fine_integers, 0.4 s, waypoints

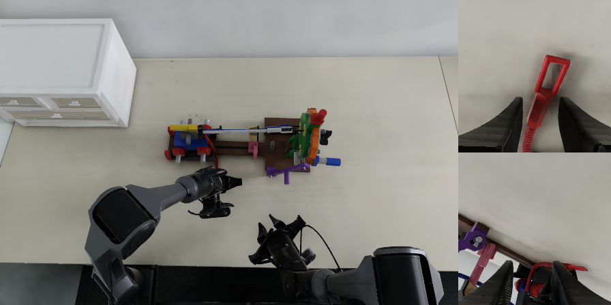R 154 -57 69, 70 27 -66, -58 76 -30, 29. L 272 97 19, 26 3 -97, -9 100 0, 27. Camera -11 4 989, 37 5 -93, 2 -100 -4
15355,-5729,6897,-8758,21157,-257,2865,27217,9697,1878,-1309,28736,229,2675

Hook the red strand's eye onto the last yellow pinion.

15353,-5734,6883,-8740,21175,-264,2938,27346,9715,1478,-1322,28723,234,2742
